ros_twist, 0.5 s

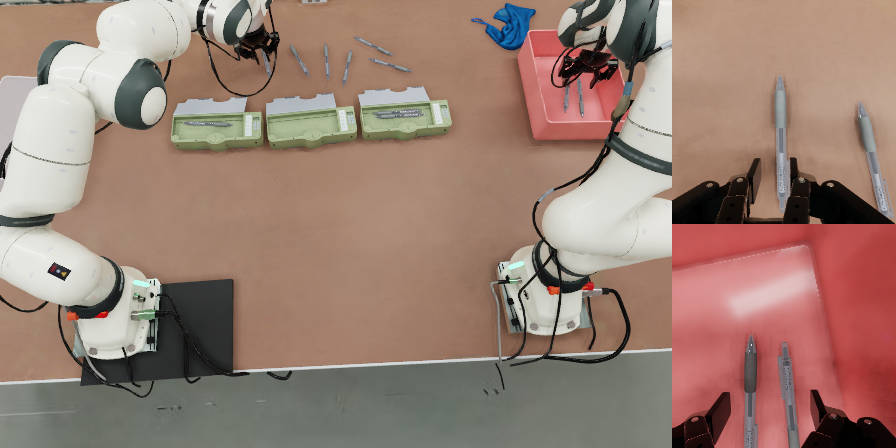R 562 -764 32, -3 -11 -99, -25 -96 12, 73. L 708 173 35, 14 -7 -99, 17 -98 9, 30. Camera -247 -3 1105, 35 -2 -94, -5 -100 0

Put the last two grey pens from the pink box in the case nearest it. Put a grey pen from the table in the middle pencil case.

right_twist: {linear: {x: 0.000, y: 0.000, z: 0.000}, angular: {x: 0.00, y: 0.00, z: 0.00}}
right_gripper: {position: 0.073}
left_twist: {linear: {x: 0.002, y: 0.000, z: 0.000}, angular: {x: 0.00, y: 0.00, z: 0.00}}
left_gripper: {position: 0.030}
